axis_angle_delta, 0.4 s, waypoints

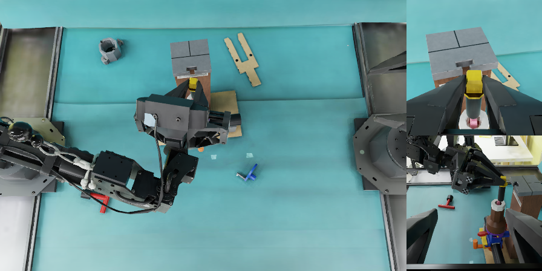R 1 -230 404, 1 99 -14, 100 -1 -1, 60. L 70 26 286, 94 -18 -27, -18 -98 5, 13. Camera -158 -3 784, 26 2 -96, 0 -100 -2

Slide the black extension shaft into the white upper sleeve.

right position: 0.0 0.0 0.0; gripper: 6.0
left position: -0.1 0.0 -0.8; rotation: 0.95 -0.30 -0.07 0.5; gripper: 0.0
